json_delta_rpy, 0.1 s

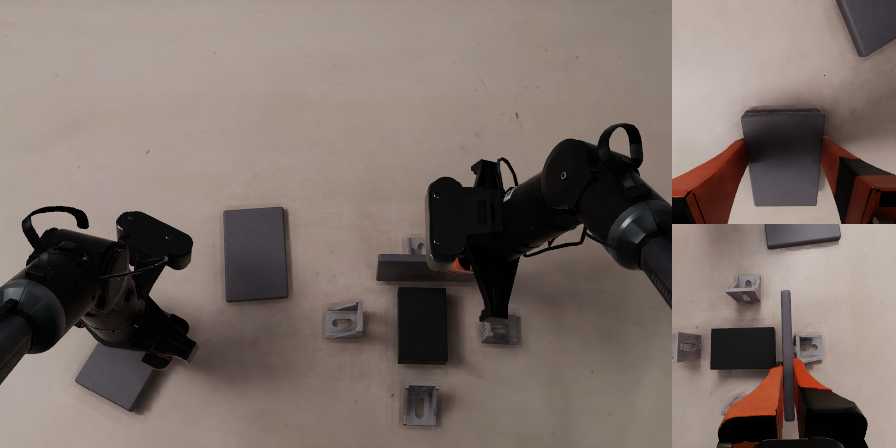R 346 -119 68, 1 40 -92, 100 -3 0, 9. L 282 216 22, 0 0 -100, -46 -89 0, 69. Camera 60 5 899, 37 0 -93, -1 -100 0

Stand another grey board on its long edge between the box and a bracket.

{"right": {"grip": 0.00}, "left": {"position": {"x": 0.9, "y": -1.2, "z": 2.3}, "rotation": {"roll": -0.1, "pitch": -0.5, "yaw": -0.1}, "grip": 0.28}}
